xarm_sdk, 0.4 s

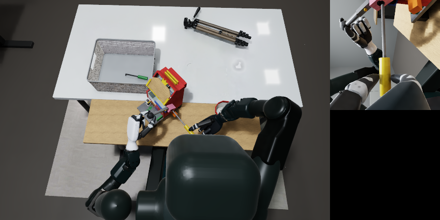R 328 -44 167, -22 96 -18, 9 -17 -98, 17, tips -31 63 213, -23 97 206, -28 67 143, -46 80 131, -69 90 130. L 371 131 263, 60 -71 37, 54 70 47, 26, tips 7 70 218, 2 116 214, 16 73 152, 34 84 140, 58 94 142. Camera 22 49 1137, 39 3 -92, 3 -100 -1
right.set_servo_cartesian([327.9, -43.8, 166.7, -100.5, -2.8, 13.4])
right.set_gripper_position(148)
right.move_thumb(-30.9, 63.0, 213.2)
right.move_index(-22.6, 97.4, 206.5)
right.move_middle(-27.9, 66.7, 143.1)
right.move_ring(-45.7, 79.9, 130.7)
right.move_little(-69.2, 89.8, 130.0)
left.set_servo_cartesian([371.0, 130.5, 263.2, 51.8, 53.6, 8.0])
left.set_gripper_position(226)
left.move_thumb(7.3, 69.8, 218.3)
left.move_index(1.7, 116.0, 213.9)
left.move_middle(15.7, 73.0, 152.5)
left.move_ring(34.1, 84.2, 140.4)
left.move_little(58.2, 94.3, 142.3)

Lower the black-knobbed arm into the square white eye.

right.set_servo_cartesian([297.9, -68.0, 168.3, -100.2, -2.1, 13.7])
right.set_gripper_position(0)
right.move_thumb(-30.8, 62.9, 213.3)
right.move_index(-22.6, 97.2, 206.4)
left.set_servo_cartesian([357.6, 166.7, 266.5, 68.2, 57.6, 28.3])
left.set_gripper_position(0)
left.move_thumb(7.2, 69.6, 218.3)
left.move_index(1.7, 116.2, 213.9)
left.move_little(58.1, 94.3, 142.2)
